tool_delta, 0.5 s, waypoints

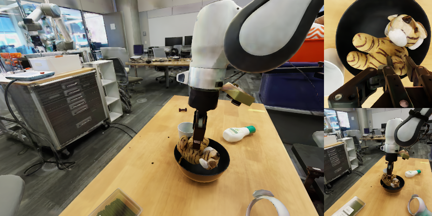R 90 279 333, -9 99 -11, -25 -13 -96, 20. Camera 394, -2 43 90, 100 5 0

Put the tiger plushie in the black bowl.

R502498524500500500480
